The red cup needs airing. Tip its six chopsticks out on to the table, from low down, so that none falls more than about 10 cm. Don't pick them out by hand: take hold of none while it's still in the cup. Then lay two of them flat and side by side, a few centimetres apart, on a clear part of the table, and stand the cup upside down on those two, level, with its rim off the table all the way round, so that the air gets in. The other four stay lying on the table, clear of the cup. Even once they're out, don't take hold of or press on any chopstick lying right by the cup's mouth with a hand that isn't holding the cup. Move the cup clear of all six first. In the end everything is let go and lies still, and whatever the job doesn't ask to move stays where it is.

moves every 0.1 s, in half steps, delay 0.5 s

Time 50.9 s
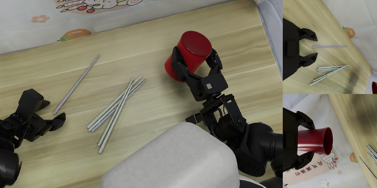C579 R536731335461505592418452468088e630696249 L439776295533583545581500441061e412696188

L560494471500510500500
L557496472500508500500
L537496484
L528498486501504498500
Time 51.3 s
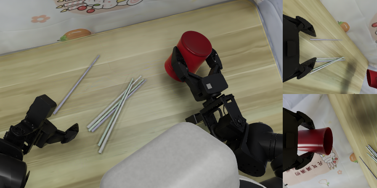C579 R536731335461505592418452468088e630696249 L452770289535583543577500436093e411694184

L528498486500506500500
L530498485
L525496489
L521496492500504500500
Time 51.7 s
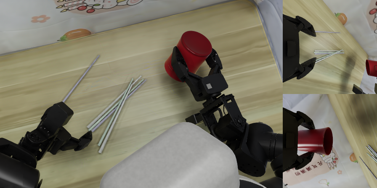C579 R536731335461505592418452468088e630696249 L461769284538583541574500432093e412695183

L520498492
L517496493
L516496495
L517498493501504498500
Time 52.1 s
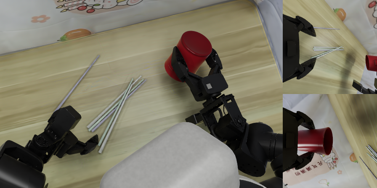C579 R536731335461505592418452468088e630696249 L466768282538583540572500431093e413696183

L513500494
L506500496
L503500497
hold
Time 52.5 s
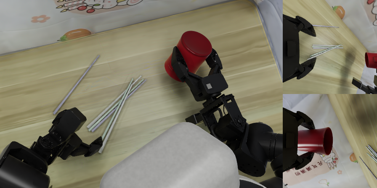C579 R536731335461505592418452468088e630696249 L468768281539583540571500430093e413696183

hold
hold
hold
hold
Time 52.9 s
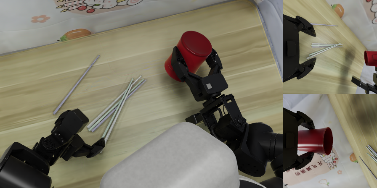C579 R536731335461505592418452468088e630696249 L470768280540583539570500429093e414696182

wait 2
L500506485500494500460
L500512473500488500460
L503520451500480500460
L503524438500474500460
L507516454499484497460
L503516457499484497468
L497520451502476501481
L504518455498484499493
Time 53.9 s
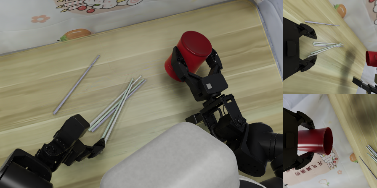C579 R536731335461505592418452468088e630696249 L470770275535583543576502435057e416696176

L505518453499484497500
L496518455500478500500
L503520453496484499500
L504518489500494500500
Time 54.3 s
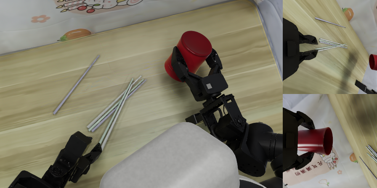C579 R536731335461505592418452468088e630696249 L470774265529583548585501447017e422695164

L501524509
L507520519
L510506526
L510500526
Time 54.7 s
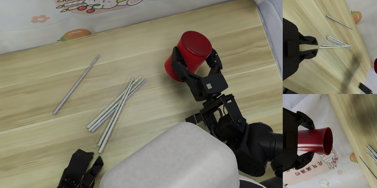C579 R536731335461505592418452468088e630696249 L471777257525583550590500456016e427692155

L503500516
L502500513
L503502516
L505500518
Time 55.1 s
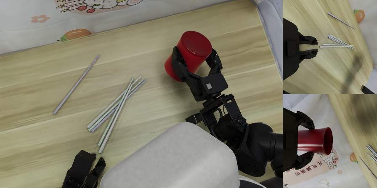C579 R536731335461505592418452468088e630696249 L473781258524583550590500457016e429694155

L503502516
L503500516
L502502513
L499500508
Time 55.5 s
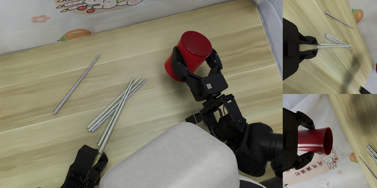C579 R536731335461505592418452468088e630696249 L474781261524583550590500457016e430697158

L499502504
hold
hold
L497502503
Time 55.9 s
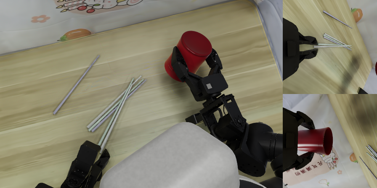C579 R536731335461505592418452468088e630696249 L475781263524583550590500457016e431700160

L495502503
L497500501
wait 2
L499500502500500500485
L500500500500500500485
L500500500501500498491
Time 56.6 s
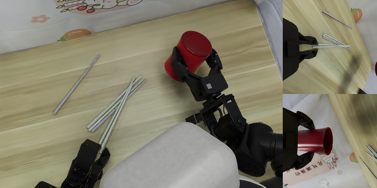C579 R536731335461505592418452468088e630696249 L475781264524583551590500457016e432700160

L500500500501500498493
L499502497498500499493
L501500498498500499493
hold
hold
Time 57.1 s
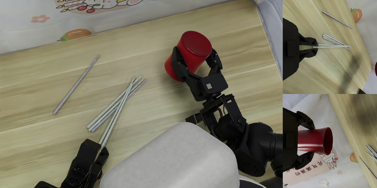C579 R536731335461505592418452468088e630696249 L475781265524583551590500457008e432700160

hold
hold
L497480495
L495460488
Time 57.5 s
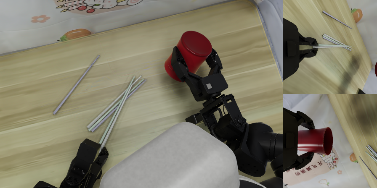C579 R536731335461505592418452468088e630696249 L475781264524583550590500457008e432700160

L472452510502504501493
L449454534502508501493
L434472554503510503493
L439488560503510503493
L446500550501508504493
L448500550501508503493
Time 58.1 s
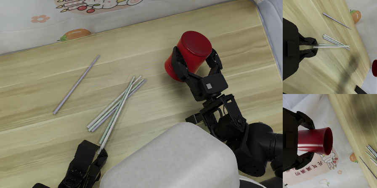C579 R536731335461505592418452468088e630696249 L474775263526583549590498456008e429699161

L449502553502510501493
L446502550501508503493
L452508543499508502493
L461512538499506502493
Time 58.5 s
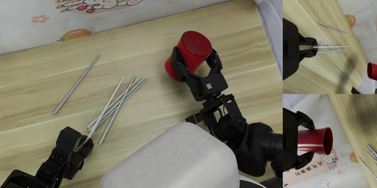C579 R536731335461505592418452468088e630696249 L462772273528583548586500450008e422697168

L462514532501504503493
L473512525500504500493
L484518512
L494520506
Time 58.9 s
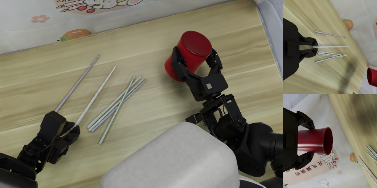C579 R536731335461505592418452468088e630696249 L454772281532583547583499445008e416696175

L500520500
L499518502
L499516502
L499516502
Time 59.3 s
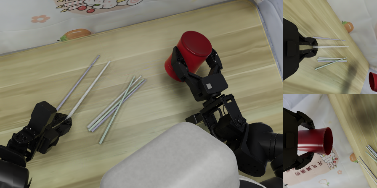C579 R536731335461505592418452468088e630696249 L448775287533583546581500442008e414696181

L499514502
L500512500
L500506500
hold
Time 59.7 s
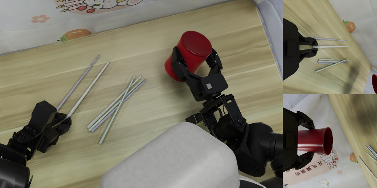C579 R536731335461505592418452468088e630696249 L448779288533583545581500442008e414697182

hold
hold
R492500498504498499490 L500500500502502501540
R487502496508494496490 L502500501502502501540
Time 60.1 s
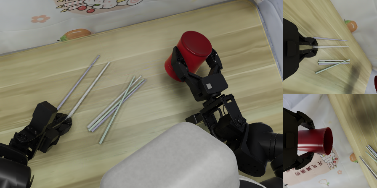C579 R536731335461505592418452468088e630696249 L448781288533583545581500442008e415697182

R478504495511492493490 L499478497499500502540
R474504496515490492490 L499454497497500501540
R474504496513490494490 L515434513505502497540
R480504498510492495490 L532432519510504495538
R480502498510492495490 L539434517510504495524
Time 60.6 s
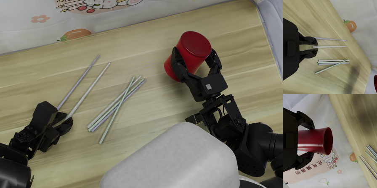C579 R535731335460503591419453466088e629696249 L448780288533582546581500441022e415697182

R488502498506496496490 L524458512505502497512
R488502498508496496490 L532464517508502496500
R482502496510494495490 L550458522511502493500
R480504498510494495490 L562452524513504492500
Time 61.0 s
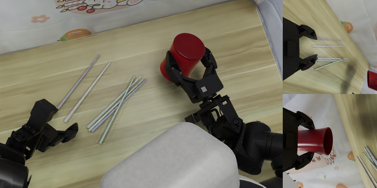C579 R530732333453496588419462455088e627698249 L451770289535582546581499441081e413696182

R485502500505496497490 L541466517510504495500
R486502498505496497490 L541466515508504494500
R482502496508494494490 L552458521511504491500
R480504496510492495490 L562450524514504490500
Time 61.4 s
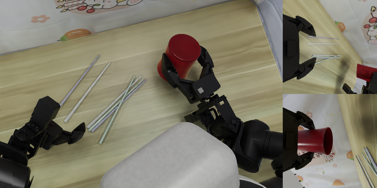C579 R528732333450494586420466451088e626700249 L456763290537579548580499440093e414696182

R485502500508494496490 L541468515508502494500
R487502500508496496490 L543466516508504494500
R482502496508494496490 L552458521511504493500
R480502496510492495490 L562452524511504491500
